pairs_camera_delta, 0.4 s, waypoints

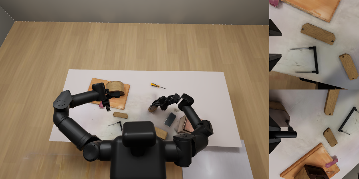R 184 130 1260, -69 25 68, -48 -86 -17, 14. L -227 164 1192, 9 69 72, 20 70 -69, 34. Camera 1375, -2 -40 -92

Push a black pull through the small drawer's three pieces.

R: position x=-1 y=+4 z=+10 rotation rx=-0.2 ry=+0.0 rz=+0.0 grip=-14 | L: position x=+0 y=+0 z=+0 rotation rx=+0.0 ry=+0.1 rz=+0.0 grip=-1
